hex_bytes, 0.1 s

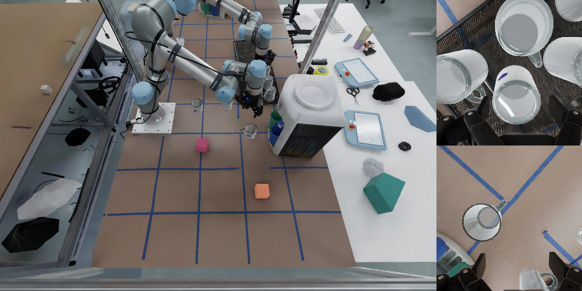R 164 867 688, 0 100 0, -67 0 74, 87. L 256 926 1079, 0 100 0, -50 0 -87, 82. Camera 1004, -2 88 48, 100 2 0

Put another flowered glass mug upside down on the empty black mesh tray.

8287C881A80080080000D8018007BC8008008000FB
